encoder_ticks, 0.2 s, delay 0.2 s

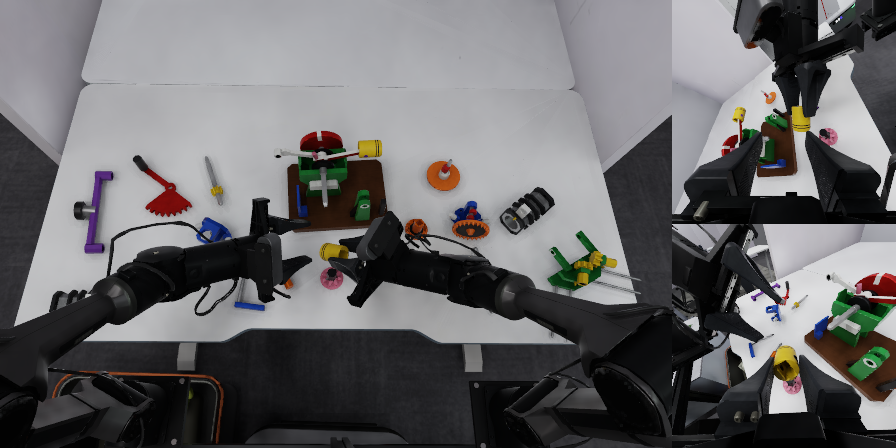R joints 36 90 -31 -57 -32 45, 242 -15 139, 33 79 -51, 86 -47 -18, 32. L joints -24 82 -29 69 -35 0, 250 50 172, 40 -79 -47, -79 -3 -62, 55. Camera -1 3 849, 39 -1 -92, 1 -100 2
2455,3077,1696,1395,1682,2557,32,1776,2983,1720,2831,1648,2042,55

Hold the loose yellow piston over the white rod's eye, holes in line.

2351,3039,1623,1292,1588,2845,0,1909,2956,1624,2929,1478,2102,56
